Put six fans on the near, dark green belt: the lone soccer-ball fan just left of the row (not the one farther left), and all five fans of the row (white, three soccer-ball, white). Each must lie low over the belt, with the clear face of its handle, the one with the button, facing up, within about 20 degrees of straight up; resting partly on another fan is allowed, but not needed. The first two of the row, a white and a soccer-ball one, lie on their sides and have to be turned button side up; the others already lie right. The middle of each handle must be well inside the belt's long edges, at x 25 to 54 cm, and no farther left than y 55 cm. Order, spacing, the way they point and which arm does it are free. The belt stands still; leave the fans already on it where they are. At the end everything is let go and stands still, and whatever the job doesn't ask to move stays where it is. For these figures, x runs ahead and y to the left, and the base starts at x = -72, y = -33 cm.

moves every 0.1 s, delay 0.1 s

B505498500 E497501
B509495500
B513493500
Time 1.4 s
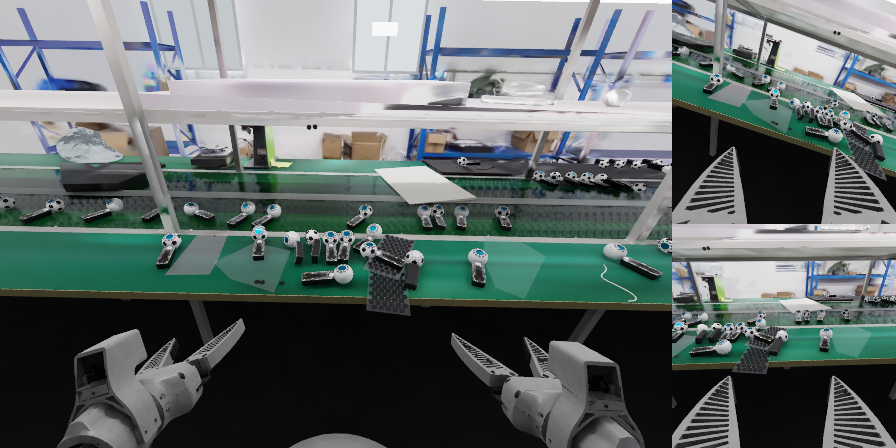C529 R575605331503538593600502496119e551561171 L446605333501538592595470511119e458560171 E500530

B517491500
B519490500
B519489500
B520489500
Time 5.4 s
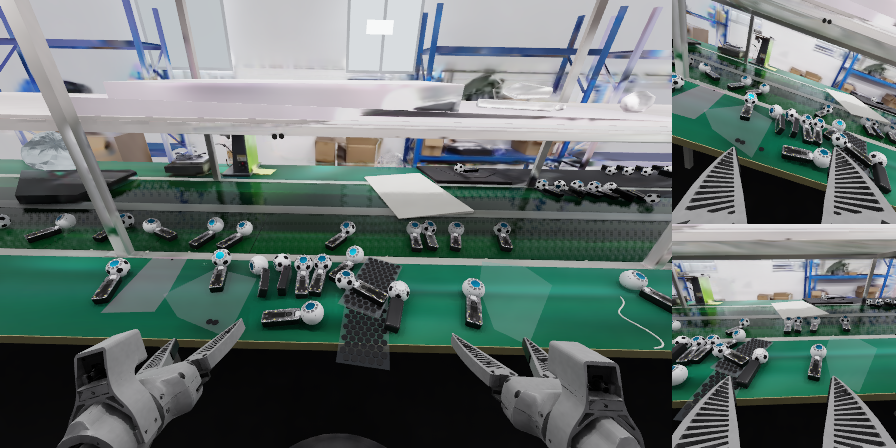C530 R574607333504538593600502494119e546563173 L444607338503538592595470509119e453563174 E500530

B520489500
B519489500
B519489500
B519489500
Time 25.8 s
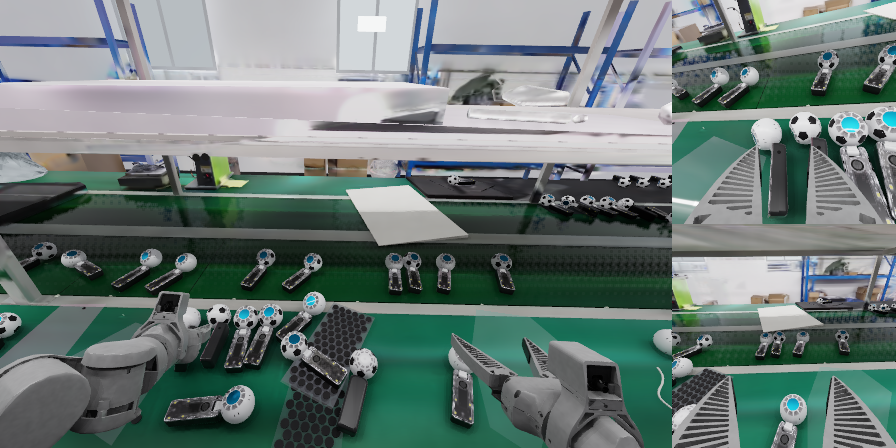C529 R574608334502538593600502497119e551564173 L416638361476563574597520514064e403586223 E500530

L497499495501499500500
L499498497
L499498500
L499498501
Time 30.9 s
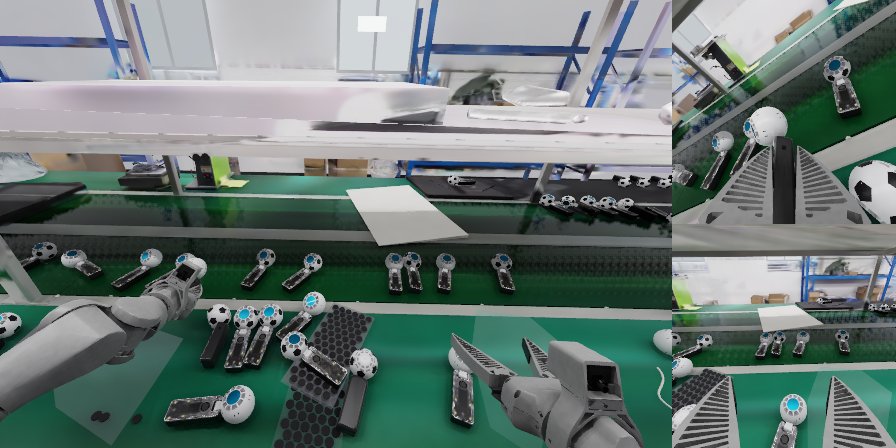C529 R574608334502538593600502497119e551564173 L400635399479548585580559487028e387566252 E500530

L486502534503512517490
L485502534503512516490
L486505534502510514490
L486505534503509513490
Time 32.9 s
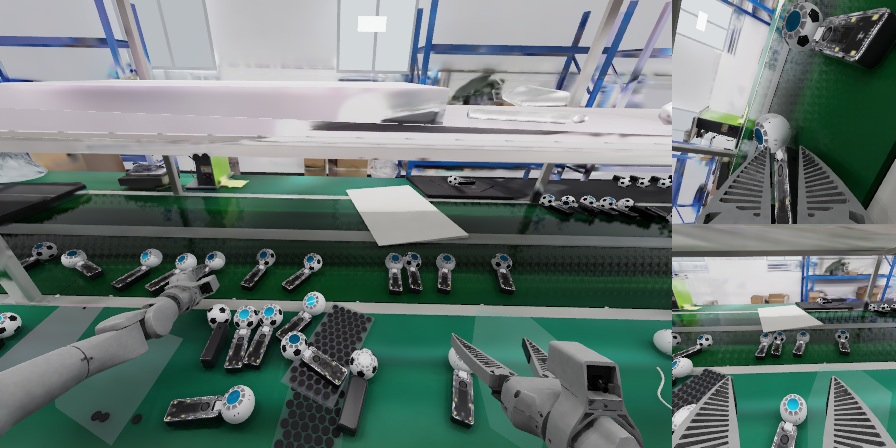C529 R574608334502538593600502497119e551564173 L395649429491534594534589471035e395569278 E500530

L500476480499498496500
L500475479497497492500e482486473
L501473478496496490500
L503475475495495488500
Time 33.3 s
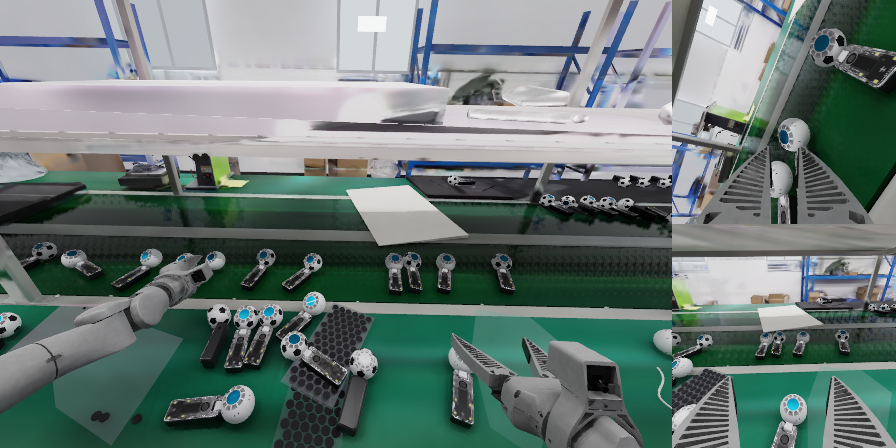C529 R574608334502538593600502497119e551564173 L394635423490535593545585472035e389564269 E500530

L504489482497498493500
L502503491
L501508495
L501504498
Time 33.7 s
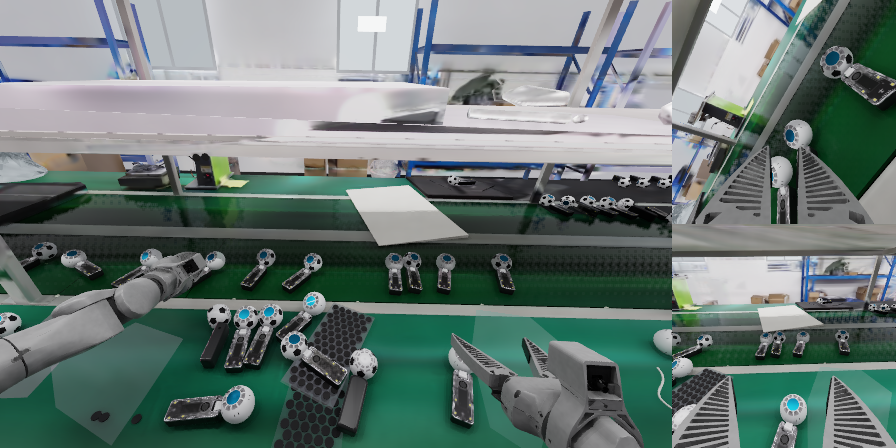C529 R574608334502538593600502497119e551564173 L395631419490538592551581472035e386560265 E500530

L500503498
L500503498
L500503498
L500502499
hold
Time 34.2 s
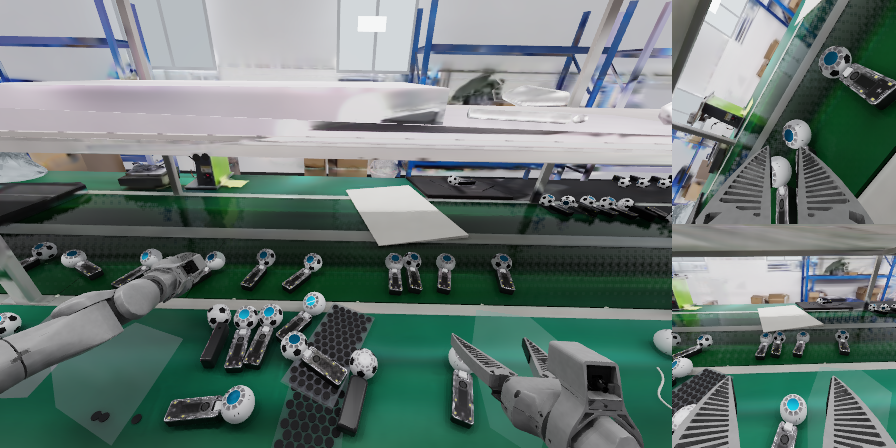C529 R574608334502538593600502497119e551564173 L395632419491538592551581471035e386560264 E500530

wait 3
L507498488498497494530
L513496476498495489530
L516497470498495488516
L517502467496495488500
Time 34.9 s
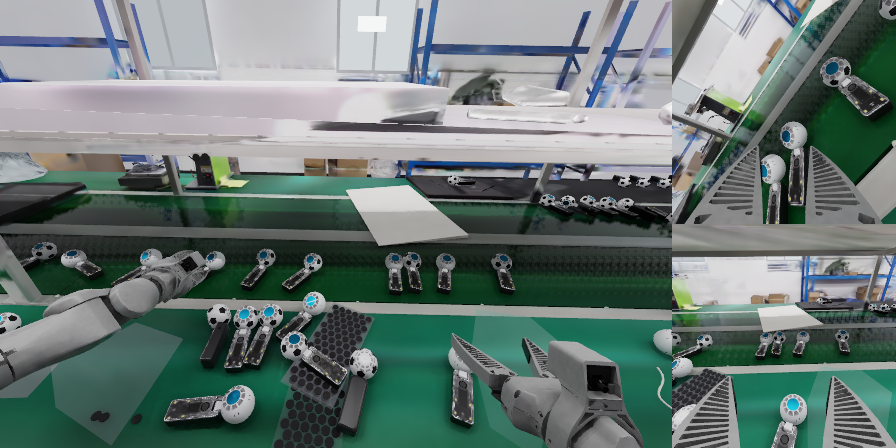C529 R574608334502538593600502497119e551564173 L399629412491541591563573473064e384559259 E500530

L517501467496495488500
L517501467497495488500
L517503466497495488500e500508471
L517505465496495487500e502512470
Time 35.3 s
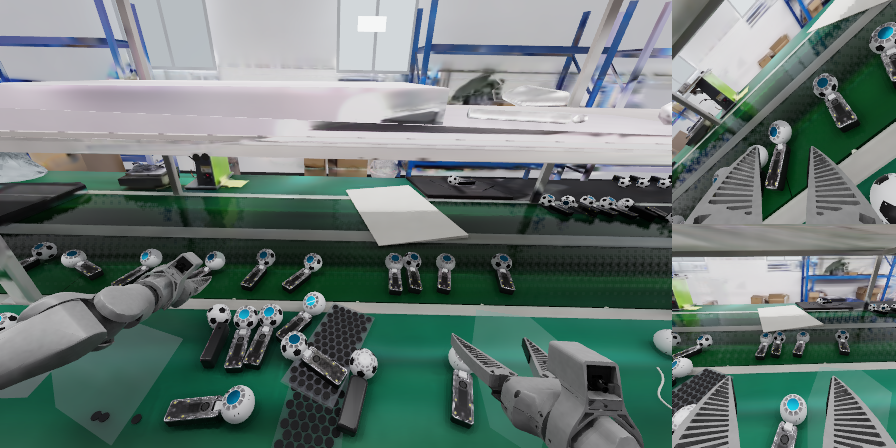C529 R574608334502538593600502497119e551564173 L405627400492546589577560476064e383558249 E500530

L518507465496494486500
L517506466496494486500
L517505467497494486500
L516506468497495487500
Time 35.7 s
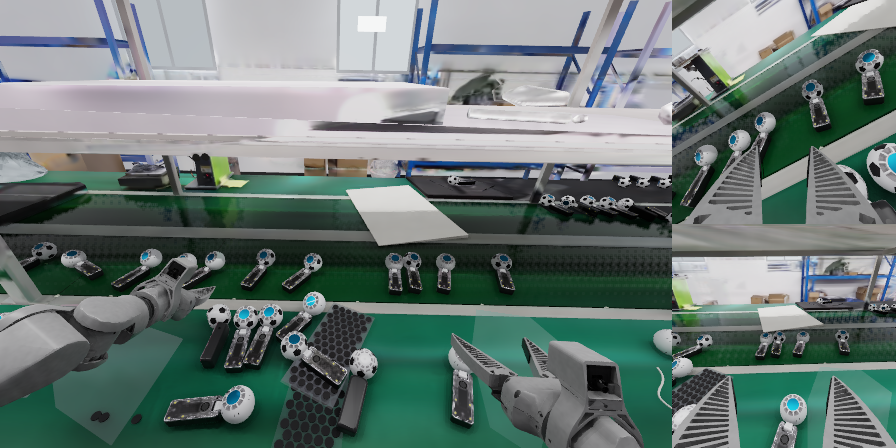C529 R574608334502538593600502497119e551564173 L412628388495551586589542481064e385563238 E500530

L516508468497495487500
L515508468497494488500
L516510468497494488500
L515509469498494488500
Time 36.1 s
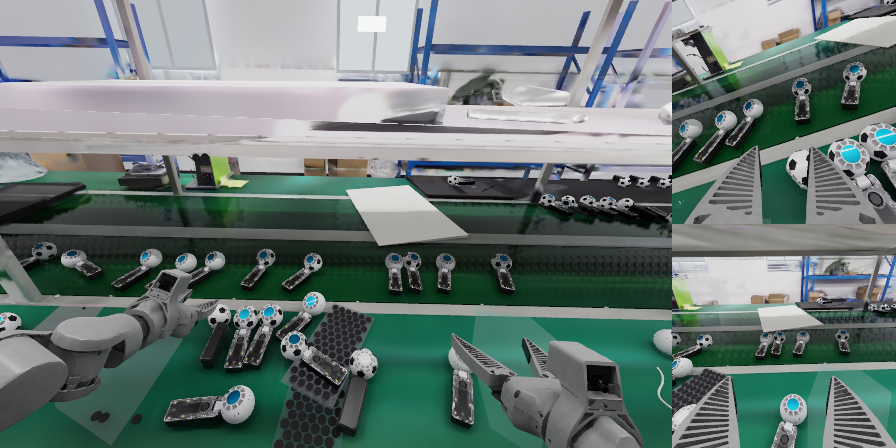C529 R574608334502538593600502497119e551564173 L419631376498555584596524486064e389568227 E500530

L513509472498495488500
L511508476498496490500
L508506482499496492500
L504502490499498496500
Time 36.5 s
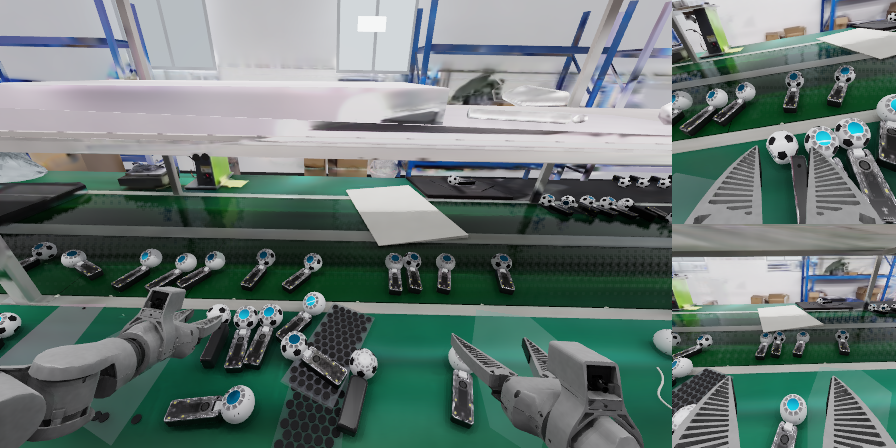C529 R574608334502538593600502497119e551564173 L424634366502557582599509492064e393571218 E500530

L502501492500498497500
L503501491500498496500e509506489
L504502491499498496500
L502501493499498497500
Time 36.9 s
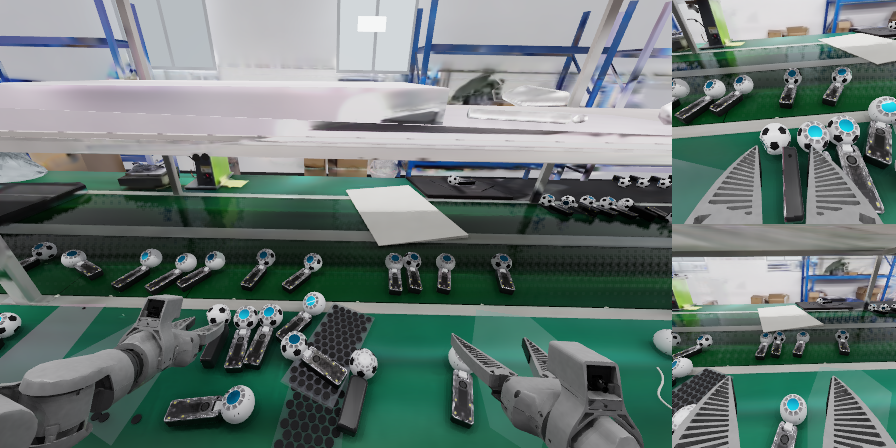C529 R574608334502538593600502497119e551564173 L426635363503558582600504494064e396573214 E500530

L501501494
L500500494500499499500
L500500495500499498500
L501499496
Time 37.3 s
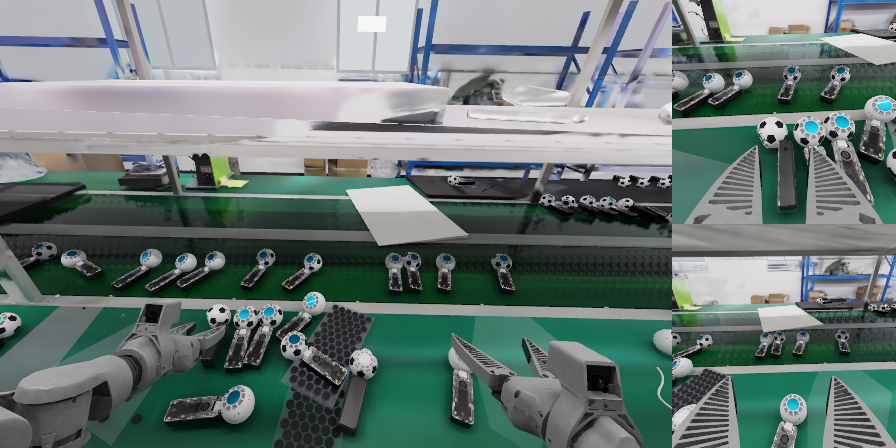C529 R574608334502538593600502497119e551564173 L427636360503558581600501495064e397574212 E500530

L502499496500499498500
L501499497
L499498499
L499497500
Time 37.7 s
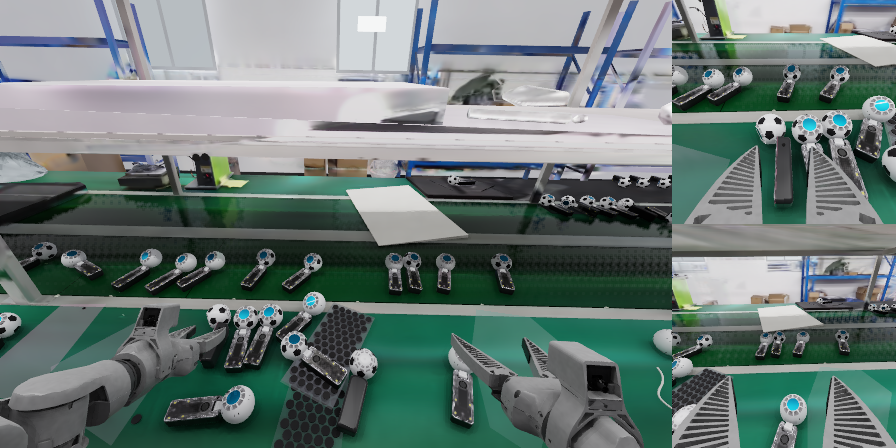C529 R574608334502538593600502497119e551564173 L428637359504559581600499496064e398574210 E500530

L499497501
L499498501
L498498501
L499498501
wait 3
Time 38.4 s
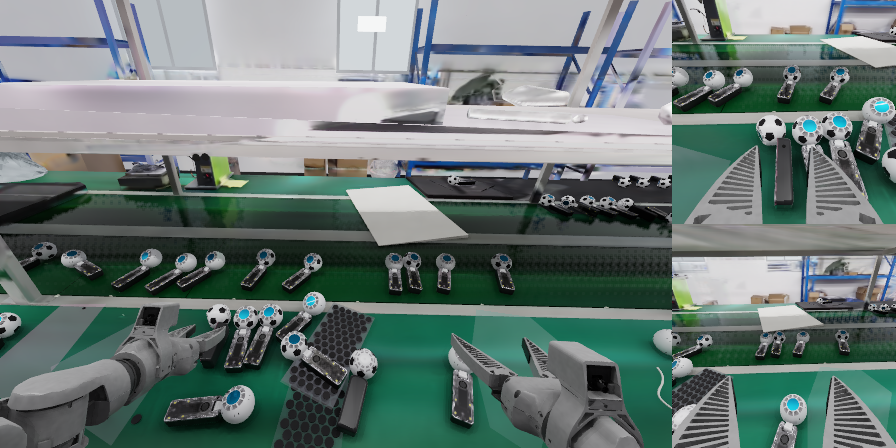C529 R574608334502538593600502497119e551564173 L427636359504558581600499496064e398574210 E500530

hold
L499506509500499500484
L498512519500499500484
L496515521500499501493
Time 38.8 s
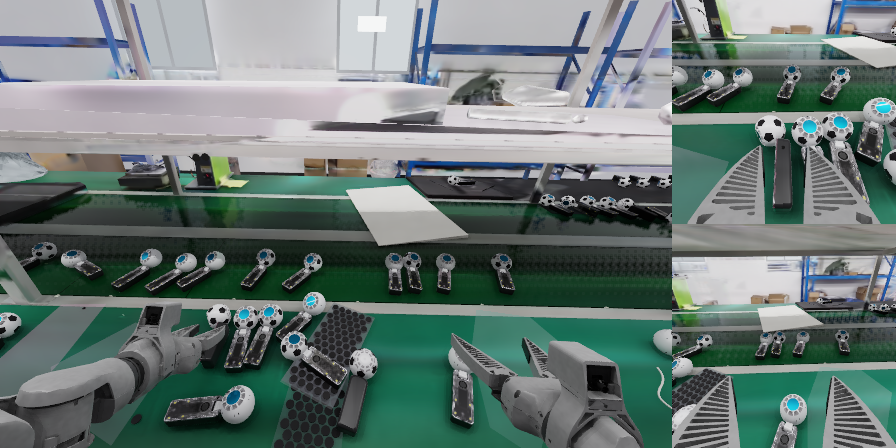C529 R574608334502538593600502497119e551564173 L428639362504559581600498497047e398576213 E500530

L495515519
L497515512
L498515507
L500516503
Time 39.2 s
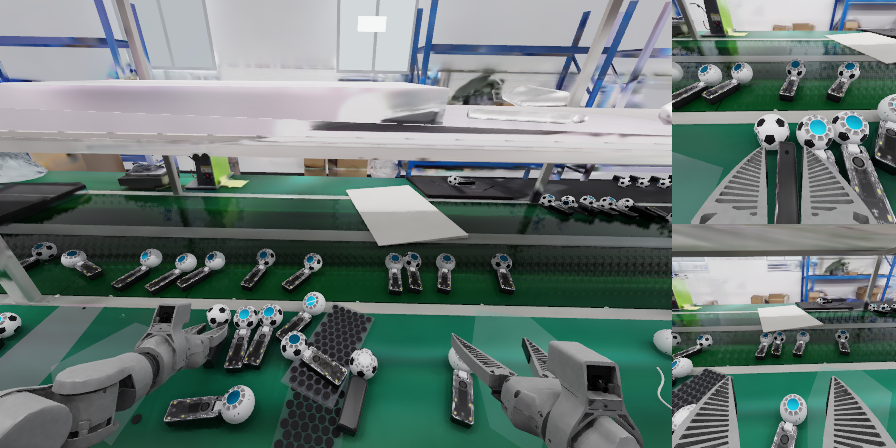C529 R574608334502538593600502497119e551564173 L427645367502559581600499498047e398579219 E500530

L500517502
L500511501500500500460
L499503501500500500460
L499501500500500500471
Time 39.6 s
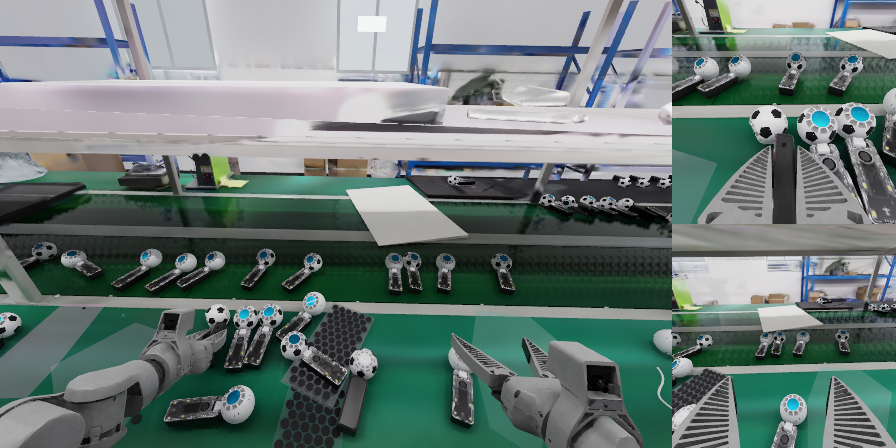C529 R574608334502538593600502497119e551564173 L427649368502559581600499498030e399580219 E500530

L500501500500500500471
L500501500500500500472
hold
L500492500
L500483500
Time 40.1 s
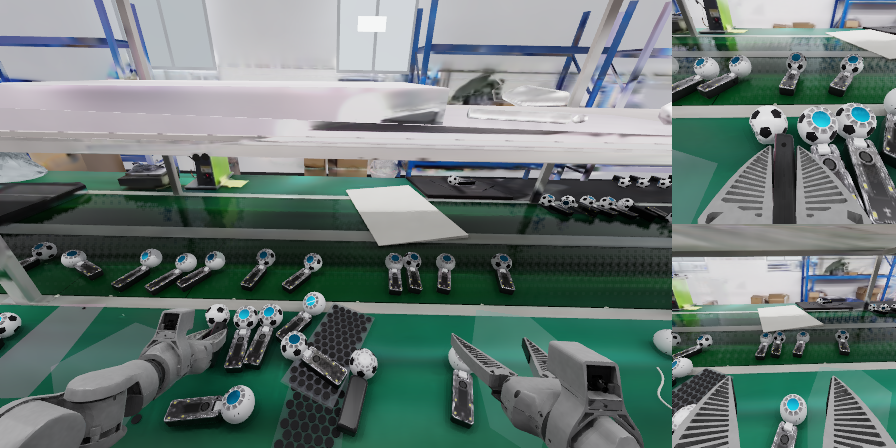C529 R574608334502538593600502497119e551564173 L427649368502559581600499498030e399580220 E500530

L500472505
L501469509
L501463516
L502459520
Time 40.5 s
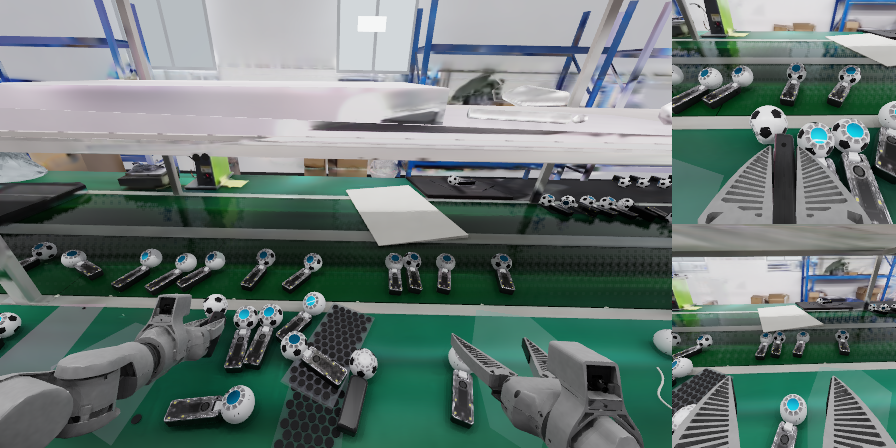C529 R574608334502538593600502497119e551564173 L427638371502559580600499498029e398580222 E500530

L501472514
L500487507
L500497500
L501498500e503503498
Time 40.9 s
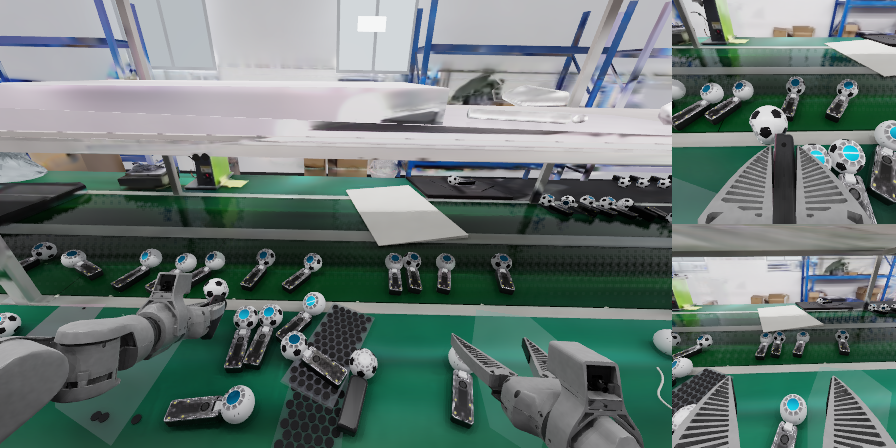C529 R574608334502538593600502497119e551564173 L427631374502559581600499498029e398581226 E500530

Le503503498
L501498500
L500498500
hold
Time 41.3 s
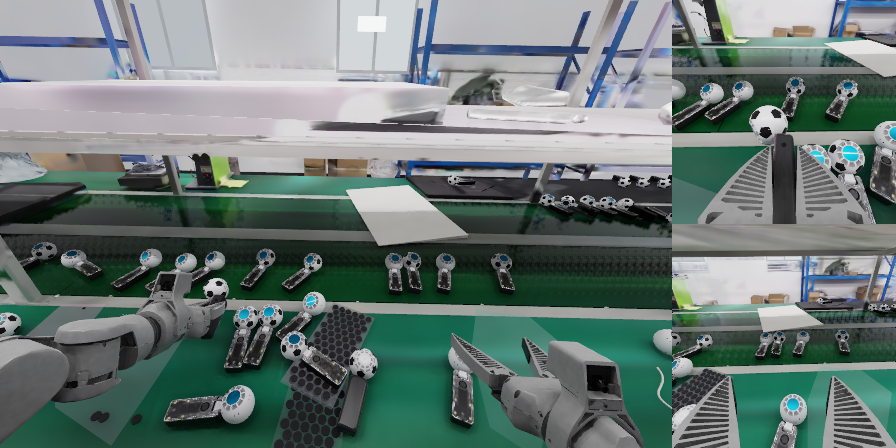C529 R574608334502538593600502497119e551564173 L427631374502559581600499498029e398581227 E500530

hold
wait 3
L496500513502504507490
L492500526504508515490
L491499531505510517490
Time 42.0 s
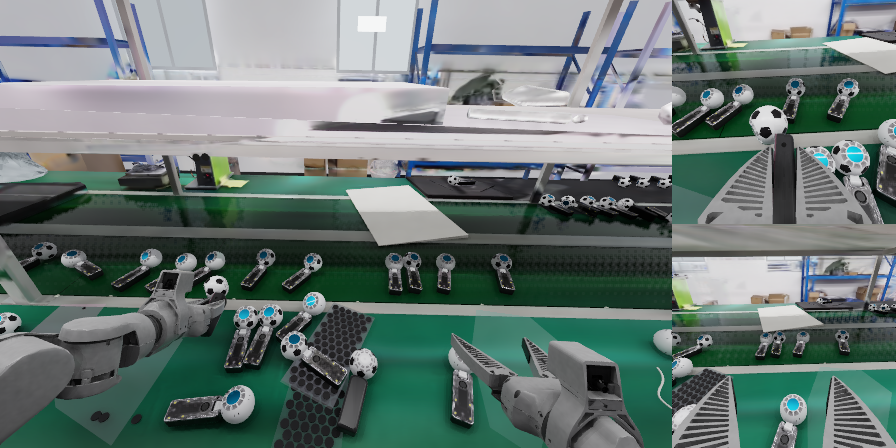C529 R574608334502538593600502497119e551564173 L426631379501557582599509492029e395579230 E500530

L489498532505510517490
L489500532504509517490
L489500533504509517490
L489499532505509517490
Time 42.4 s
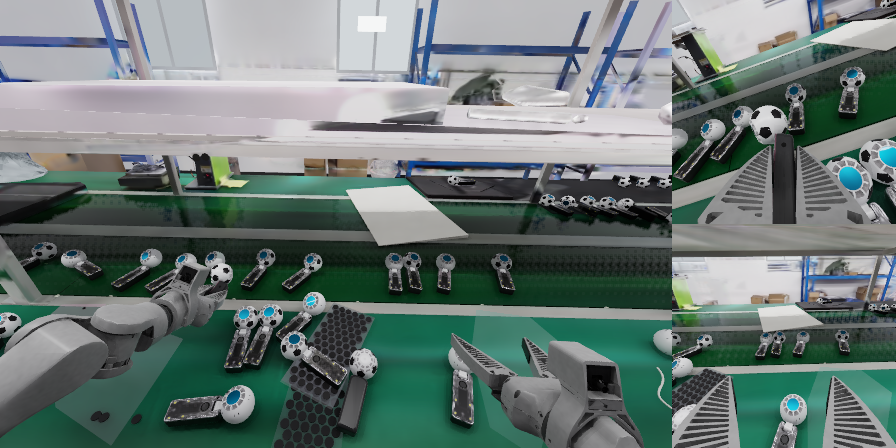C529 R574608334502538593600502497119e551564173 L422632391499552585592534480029e389572242 E500530

L489500530505509518490
L490502528505510517490
L489501529505510517490
L488503529505509517490
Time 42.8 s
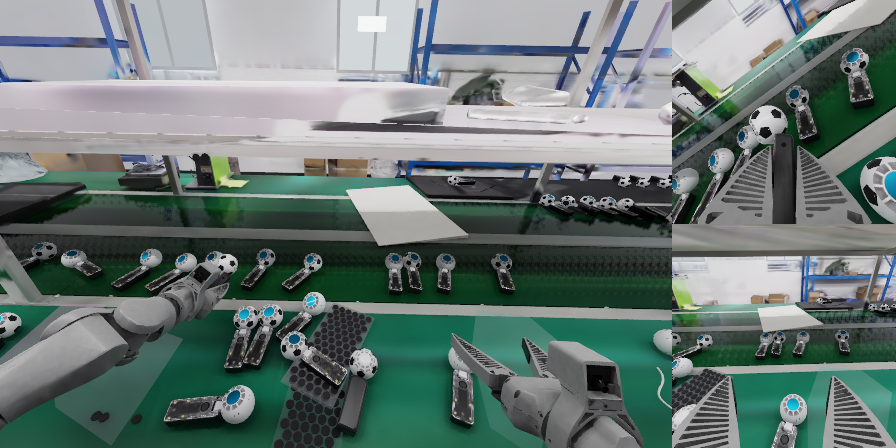C529 R574608334502538593600502497119e551564173 L419635402500547589577557471029e387567252 E500530

L488503530505509517490
L488504532505508516490
L488506533505508516490
L488508534505508515490
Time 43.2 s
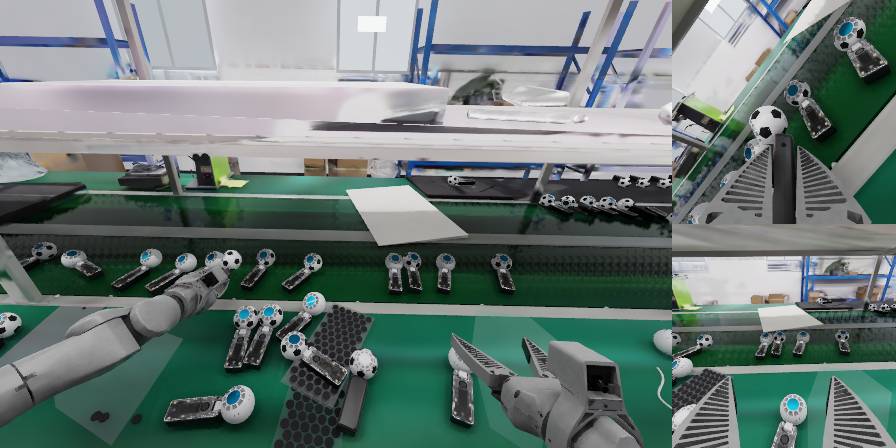C529 R574608334502538593600502497119e551564173 L415640413501541591556575466029e388566262 E500530

L488509534505508514490
L489511533505508514490
L490512533505507513490
L493512526503505510490
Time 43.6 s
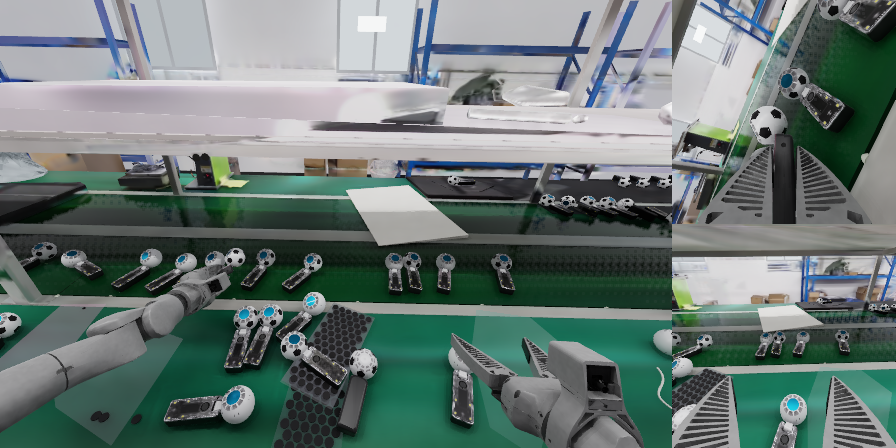C529 R574608334502538593600502497119e551564173 L411647425503537593535587465029e393569272 E500530

L495510521503504506490
L497510513502502503490
L499510508
L501506504501500500514
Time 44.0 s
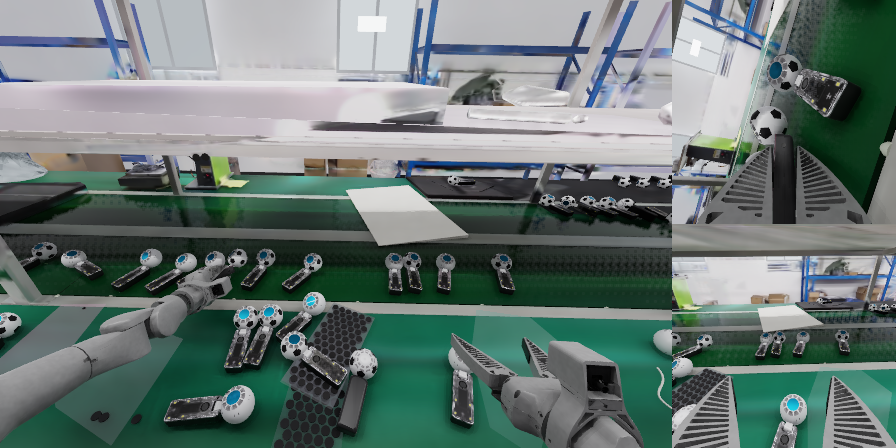C529 R574608334502538593600502497119e551564173 L410651431504535594528589465029e398571279 E500530

L501502502501500500507
L506500496500500500506
L511501490
L512502487
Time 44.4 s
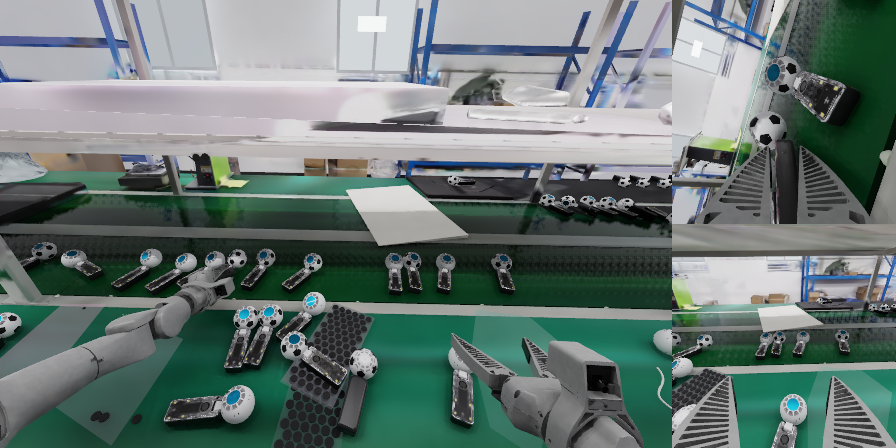C529 R574608334502538593600502497119e551564173 L413651430505535594528590466035e398572279 E500530

L511502487
L505491486
L500482484
L497476481499497496500e484491475
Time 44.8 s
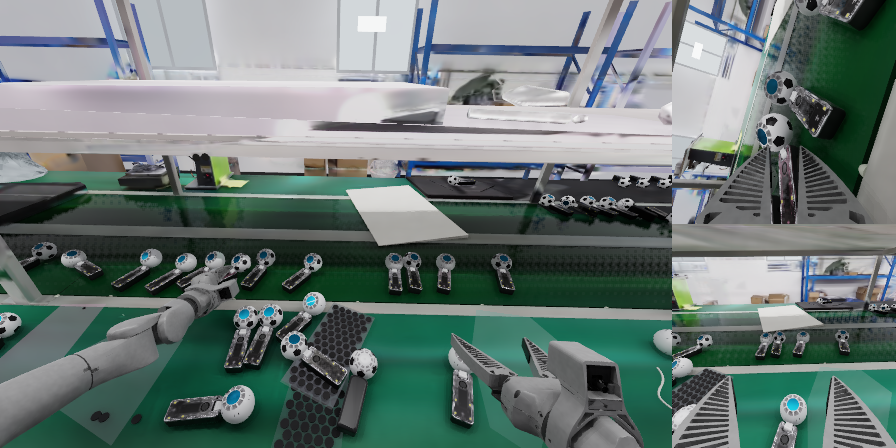C529 R574608334502538593600502497119e551564173 L416646425505534594528590466035e395571273 E500530

L497474479497495492500e484490473
L500475476496494489500
L501473476495493488500
L501487484496496493500
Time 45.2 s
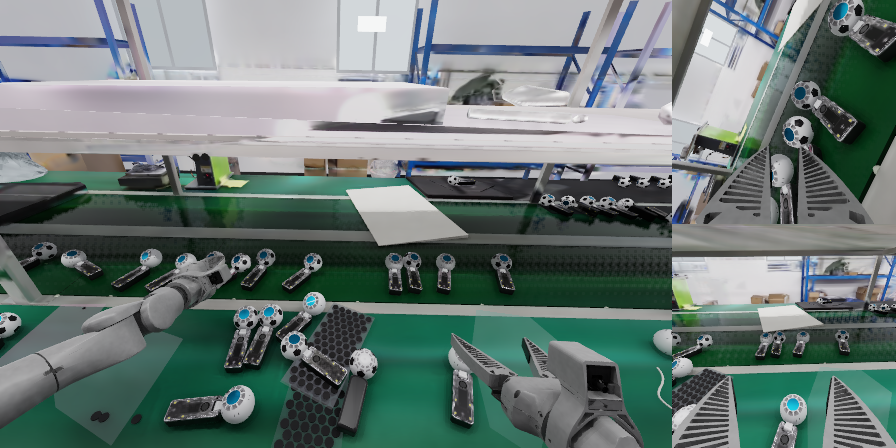C529 R574608334502538593600502497119e551564173 L414631419501536593545583467035e389567265 E500530

L502503491
L500507495
L500505497
L499504498
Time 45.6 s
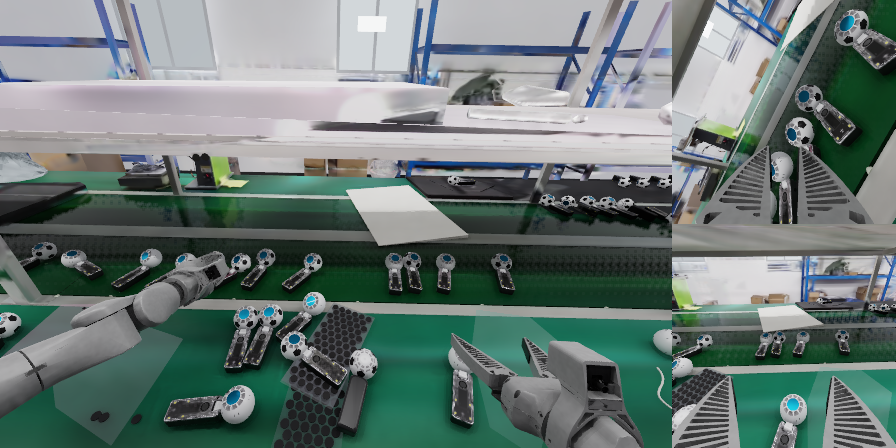C529 R574608334502538593600502497119e551564173 L415631417501537593545582466035e388565263 E500530

L499503498
L499503499
L499502499
hold
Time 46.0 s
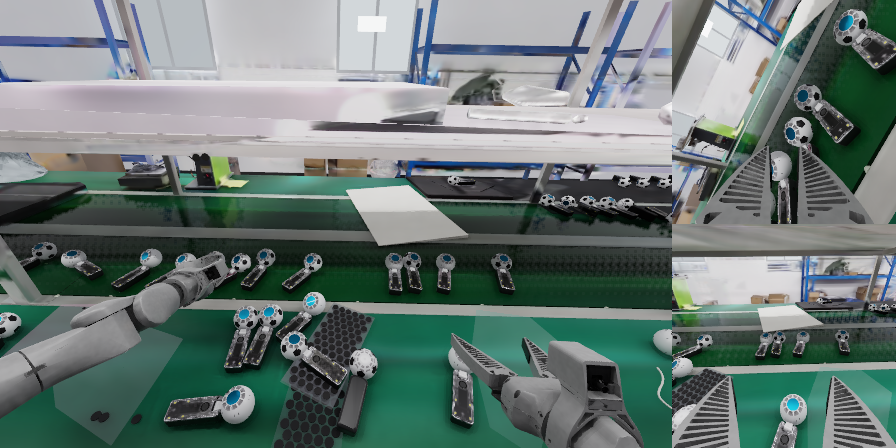C529 R574608334502538593600502497119e551564173 L415632417501538593546582466035e387565262 E500530

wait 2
L506498487499496494530
L512496475497492488530
L517497468496491486516
L518499466496491486500
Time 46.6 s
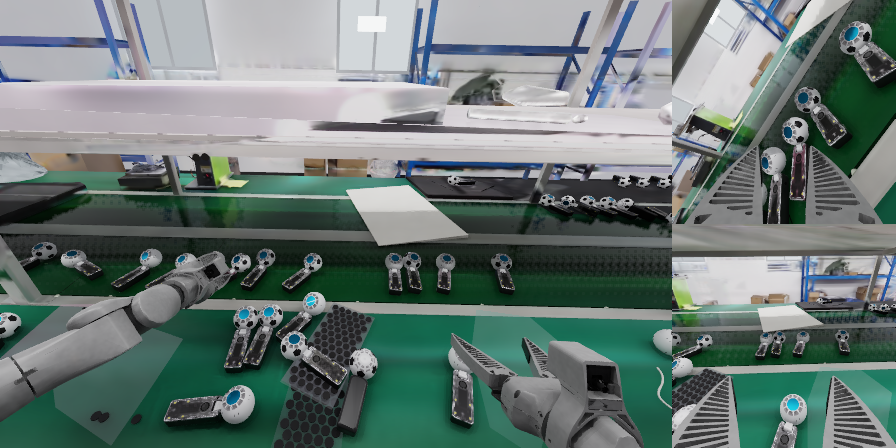C529 R574608334502538593600502497119e551564173 L418630409498541591560574468064e387566257 E500530

L518499466496491486500
L518498467496491485500
L517499467496490485500
L517500467496490484500
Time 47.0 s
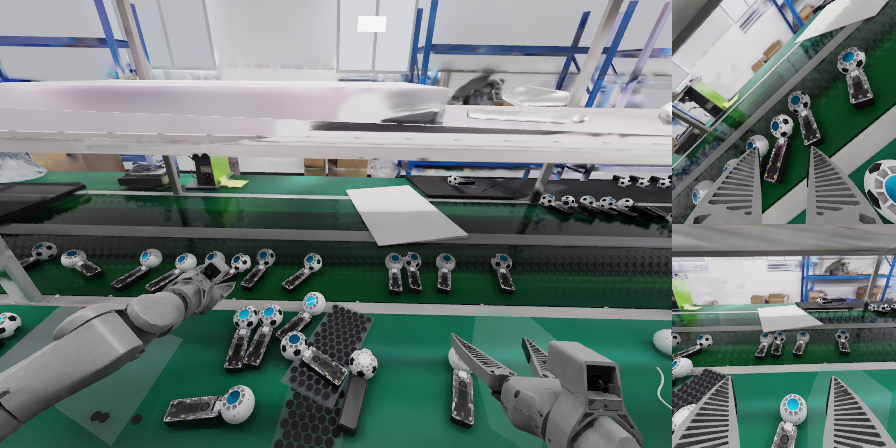C529 R574608334502538593600502497119e551564173 L424629396495547588578558474064e390572248 E500530

L517501467496490484500
L517501468496490484500
L517503468496491485500
L515504469497491486500
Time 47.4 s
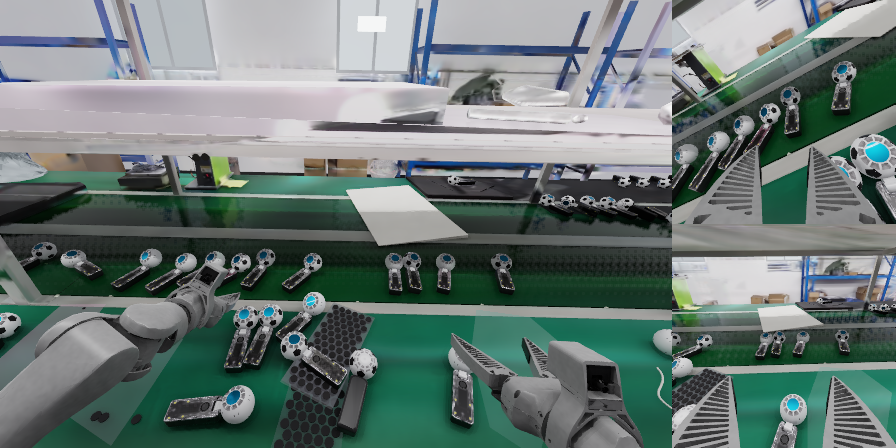C529 R574608334502538593600502497119e551564173 L430629383494554584591537483064e397583238 E500530

L515507469497490486500
L515508469497490485500
L513508472497491486500
L510508476497493489500
